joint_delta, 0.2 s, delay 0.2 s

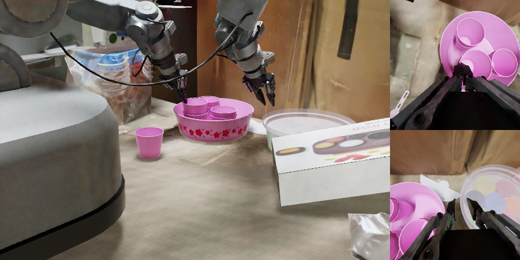R joints -14 63 -57 68 91 -16 40, 614 -135 114, 58 -1 -82, 8 -99 7, 29. L joints 36 -63 37 -85 -92 4 -60, 485 86 103, 51 2 -86, 27 -95 14, 2. Camera -413 -821 451, 68 66 -33, 69 -72 0

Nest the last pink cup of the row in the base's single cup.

R500500500500500500500501 L499501499499496503500528
